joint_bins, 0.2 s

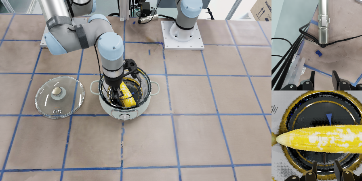R joints 112 -72 104 -121 -91 -92, 480 -42 97, 0 0 -100, 91 40 0, 32. L joints -179 -59 -143 -60 94 -202, -108 81 147, 7 -15 -99, 92 40 0, 33. Camera 867 0 804, -49 6 -87, 3 100 6

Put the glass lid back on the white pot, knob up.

128 120 116 148 128 128 93 129 128 128 128 128 129 94
